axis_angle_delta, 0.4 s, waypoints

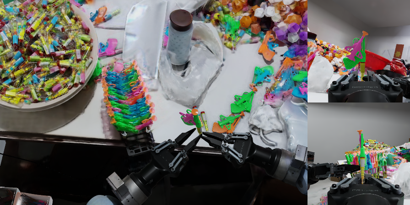R 546 -63 87, 28 96 5, 96 -28 -7, 8. L 541 -43 102, 71 -68 16, -70 -67 25, 22. Camera 112 24 1093, 46 4 -89, 9 -100 0

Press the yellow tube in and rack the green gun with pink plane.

right position: 0.0 0.0 0.0; gripper: 0.0
left position: 0.6 -0.7 0.2; rotation: -0.25 0.84 -0.47 0.2; gripper: 2.1
